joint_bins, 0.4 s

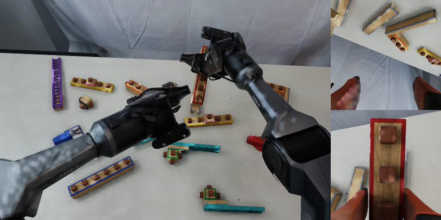R joints 22 127 -115 -5 50 34, 537 -100 170, 53 12 -84, -11 -97 -21, 31. L joints -43 104 -88 39 61 89, 364 37 243, 68 9 -73, -35 91 -21, 56. Camera -7 -9 758, 55 3 -83, 5 -100 0

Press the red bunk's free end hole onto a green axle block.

128 128 128 128 128 128 0 114 185 90 180 114 148 146
